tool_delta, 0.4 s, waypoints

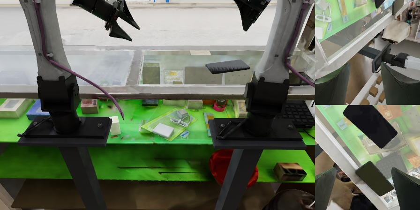R 302 230 732, -30 93 22, 56 -2 83, 87. L -89 263 742, 82 55 13, 57 -82 -9, 48. Camera 661, -1 62 78, 100 1 0

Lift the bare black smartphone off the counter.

R505518568525499440500 L499507601448484485499
